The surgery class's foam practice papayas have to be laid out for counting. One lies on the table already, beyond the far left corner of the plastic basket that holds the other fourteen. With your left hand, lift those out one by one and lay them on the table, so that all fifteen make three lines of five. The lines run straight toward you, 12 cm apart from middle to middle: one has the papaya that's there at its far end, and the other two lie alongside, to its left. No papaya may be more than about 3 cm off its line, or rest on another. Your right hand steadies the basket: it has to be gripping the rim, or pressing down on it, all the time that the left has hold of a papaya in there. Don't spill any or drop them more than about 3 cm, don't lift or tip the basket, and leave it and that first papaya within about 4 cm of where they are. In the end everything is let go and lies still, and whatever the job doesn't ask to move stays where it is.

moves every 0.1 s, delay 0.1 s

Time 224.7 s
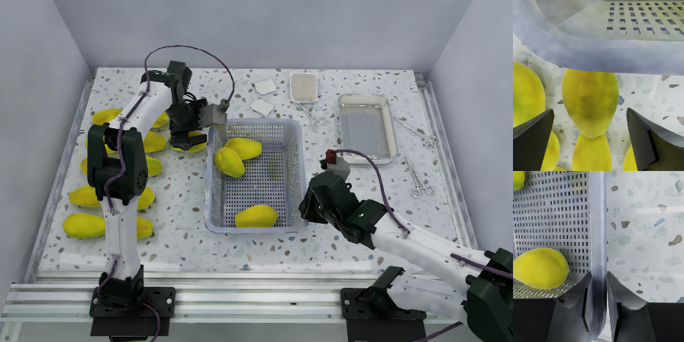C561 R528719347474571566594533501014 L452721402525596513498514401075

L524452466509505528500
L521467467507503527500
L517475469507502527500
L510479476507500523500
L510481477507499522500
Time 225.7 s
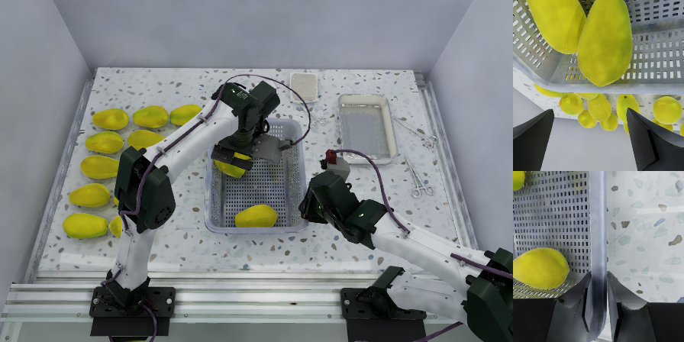C561 R528719347474571566594533501014 L477704381489596526471522407075

L497505493503497515500
L500504494503498514500
L501503494502499512500
L500502495502499511500
L497502496503499511500
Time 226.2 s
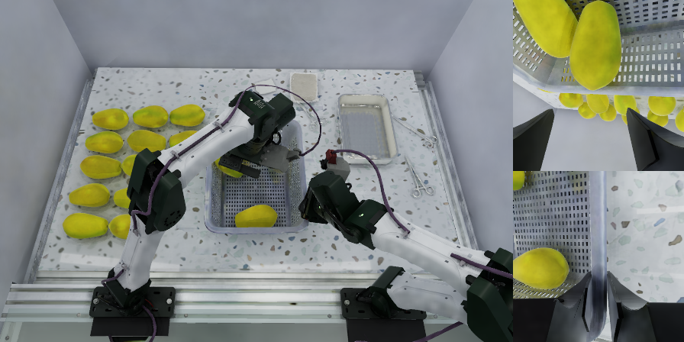C561 R528719347474571566594533501014 L480705378480594527469520407075

L496502496503499511500
L497502496503499511500
L497503498502499510500
L495503500502499508500
L492503502502498507500
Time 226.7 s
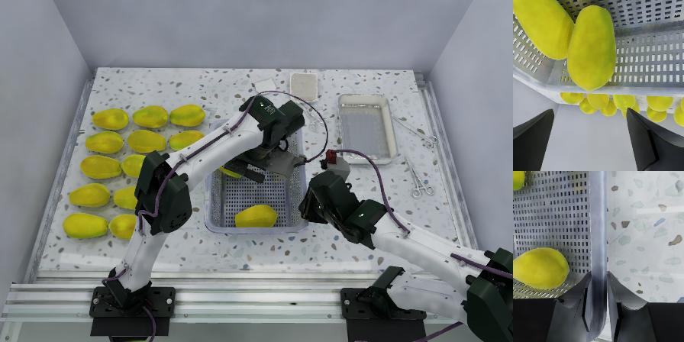C561 R528719347474571566594533501014 L483705376476593528467520408075

L491502502502498507500
L491502502502498507500
L492502503502498507500
L493502503502499506500
L495502502501499504500
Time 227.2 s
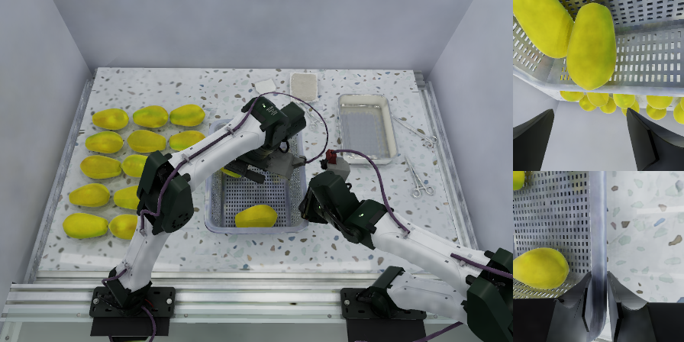C561 R528719347474571566594533501014 L481705376472592529468520407075

L497500501
hold
hold
hold
hold
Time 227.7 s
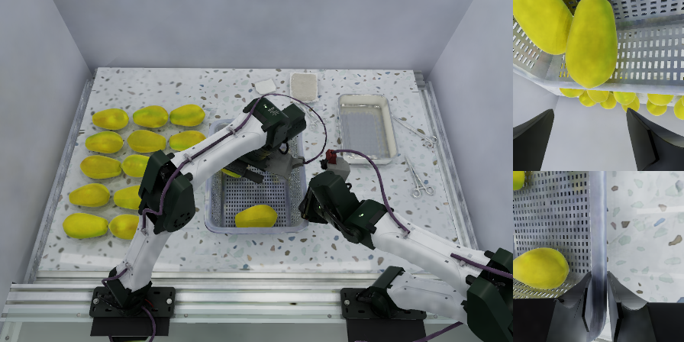C561 R528719347474571566594533501014 L480705376470591530468520408075

L499515503499501499500
L498528506
L497536507498502499500
L499534511500502498500
L501528515501502496500
L501524515501502496500
L500523513501502497500
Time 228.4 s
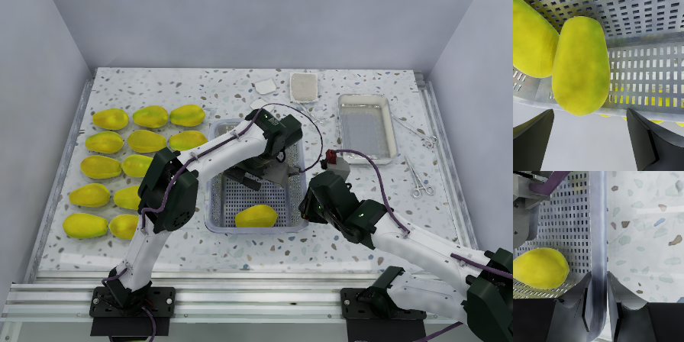C561 R528719347474571566594533501014 L479716377469591528467518407075

L500520510500502497500
L500519508
L500517508
L500517507
L499517507
